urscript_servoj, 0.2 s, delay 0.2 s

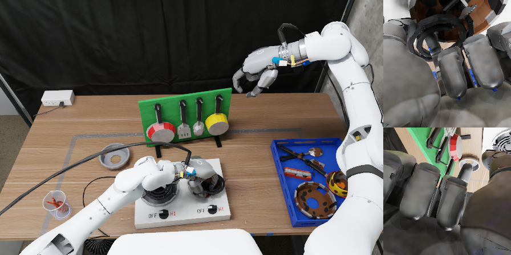R joints 23 -47 -51 -54 18 61 74, 580 -189 407, -5 16 -99, -71 -70 -7, 18, tips -60 -150 230, -56 -174 230, -30 -144 134, -9 -147 130, 10 -154 122. L joints 33 35 46 -111 46 -12 -41, 423 -79 80, -9 -10 -99, 80 -60 -1, 15, tips -57 156 221, -58 182 223, -30 153 127, -9 155 123, 10 161 115. Camera -88 3 1013, 66 -3 -75, -4 -100 0
servoj([0.4002, -0.8234, -0.8925, -0.9463, 0.3076, 1.0589, 1.2917]) # right
rq_move(208) # right
set_thumb([-0.060, -0.150, 0.230]) # right
set_index([-0.056, -0.174, 0.230]) # right
set_middle([-0.030, -0.144, 0.134]) # right
set_ring([-0.009, -0.147, 0.130]) # right
set_little([0.010, -0.154, 0.122]) # right
servoj([0.5676, 0.6062, 0.8101, -1.9450, 0.7987, -0.2052, -0.7211]) # left
rq_move(214) # left
set_thumb([-0.057, 0.156, 0.221]) # left
set_index([-0.058, 0.182, 0.223]) # left
set_middle([-0.030, 0.153, 0.127]) # left
set_ring([-0.009, 0.155, 0.123]) # left
set_little([0.010, 0.161, 0.115]) # left

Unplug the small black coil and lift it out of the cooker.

rq_move(202) # right
set_thumb([-0.059, -0.150, 0.230]) # right
servoj([0.5649, 0.6019, 0.8094, -1.9469, 0.7987, -0.2033, -0.7209]) # left
rq_move(255) # left
set_thumb([-0.058, 0.156, 0.221]) # left
set_ring([-0.009, 0.155, 0.124]) # left
